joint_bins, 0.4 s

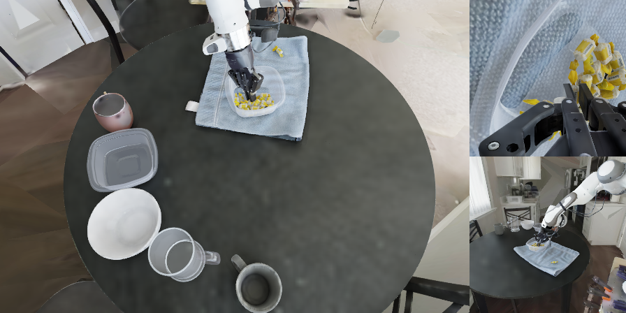R joints 136 -49 -145 -107 -11 159 33, 685 -74 32, 27 27 -92, 63 67 39, 12. Camera 1220 -106 676, -45 -1 -89, -4 100 0

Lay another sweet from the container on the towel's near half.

115 142 143 125 127 114 133 0
